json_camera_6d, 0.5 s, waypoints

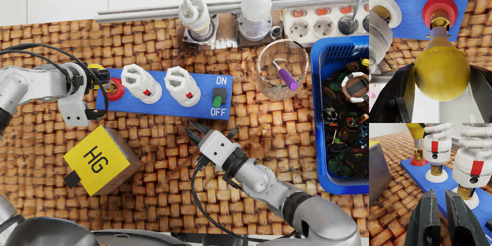R 14 10 775, -71 -57 41, 63 -78 1, 9. L -187 -98 800, 23 -18 96, -97 -3 23, 52. Camera 853, -18 -15 -97
{"right": {"position": [0.014, 0.010, 0.775], "rotation": [-0.311, -0.264, -0.913, 0.630, -0.777, 0.011], "gripper": 0.009}, "left": {"position": [-0.187, -0.098, 0.800], "rotation": [0.014, 0.983, 0.184, -0.972, -0.030, 0.231], "gripper": 0.052}}

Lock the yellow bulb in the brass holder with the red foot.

{"right": {"position": [0.014, 0.010, 0.775], "rotation": [-0.311, -0.266, -0.913, 0.629, -0.777, 0.012], "gripper": 0.008}, "left": {"position": [-0.186, -0.097, 0.808], "rotation": [-0.020, 0.982, 0.185, -0.975, -0.061, 0.215], "gripper": 0.041}}
